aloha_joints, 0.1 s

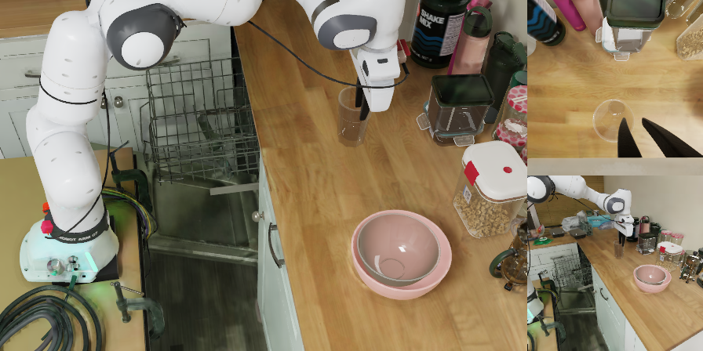R joints 14 16 -9 -97 7 116 49, 648 83 414, 0 10 -100, -4 -99 -10, 32. Camera 206 -950 1436, 13 65 -75, 98 -20 0
[0.243, 0.280, -0.154, -1.687, 0.126, 2.023, 0.857, 0.39]

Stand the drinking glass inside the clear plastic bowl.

[0.244, 0.300, -0.149, -1.696, 0.135, 2.050, 0.863, 0.38]
